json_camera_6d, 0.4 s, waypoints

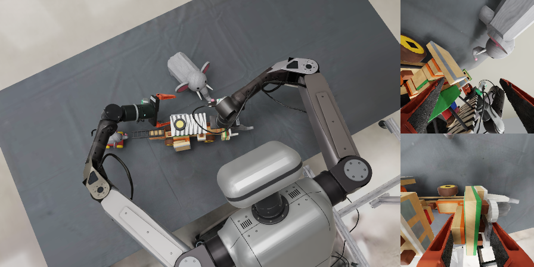R 90 -26 1197, 1 20 98, 100 -8 1, 47. L -111 -91 1181, 83 -13 54, 14 -89 -43, 97. Camera 1281, 0 -21 -98
{"right": {"position": [0.090, -0.026, 1.197], "rotation": [-0.082, -0.977, 0.199, 0.997, -0.082, 0.008], "gripper": 0.047}, "left": {"position": [-0.111, -0.091, 1.181], "rotation": [-0.536, -0.434, 0.724, 0.142, -0.892, -0.430], "gripper": 0.097}}

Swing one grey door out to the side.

{"right": {"position": [0.090, -0.025, 1.197], "rotation": [-0.079, -0.977, 0.199, 0.997, -0.077, 0.016], "gripper": 0.034}, "left": {"position": [-0.103, -0.107, 1.188], "rotation": [-0.538, -0.449, 0.714, 0.149, -0.884, -0.444], "gripper": 0.099}}
